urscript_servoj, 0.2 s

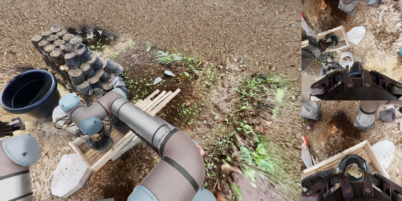R joints 130 -70 86 -99 -89 29, 368 236 275, -9 -7 -99, -21 98 -5, 54. L joints 103 -122 105 -97 -90 -10, 314 460 538, 41 10 -91, -38 92 -7, 40. Camera 4 -24 1112, 56 -6 -83, -12 -99 0
servoj([2.2703, -1.2162, 1.4931, -1.7328, -1.5612, 0.4996]) # right
rq_move(98) # right
servoj([1.7969, -2.1260, 1.8270, -1.6979, -1.5654, -0.1752]) # left
rq_move(140) # left

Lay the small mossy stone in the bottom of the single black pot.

servoj([2.2674, -1.2003, 1.5270, -1.7821, -1.5628, 0.4982]) # right
rq_move(215) # right
rq_move(139) # left
